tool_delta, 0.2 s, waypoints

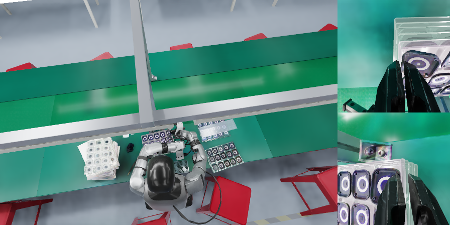R -7 1186 468, -54 72 44, 84 50 20, 9. L 16 1182 362, -15 95 28, -97 -8 -25, 5. Camera 1235, -2 88 47, 100 2 0

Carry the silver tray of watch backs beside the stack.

R498498499501499501491 L501497498501500501495
